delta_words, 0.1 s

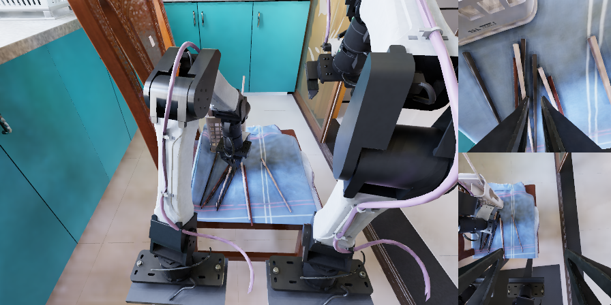R 227 233 504, 4 87 49, 100 -1 -6, 90. L 0 522 601, 5 99 13, 94 0 -33, 17. Camera 556, -3 62 79, 100 4 0

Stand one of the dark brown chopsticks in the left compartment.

R right 0 L left 3 down 19 near 9 tipnear 2 tipleft 1 close 1
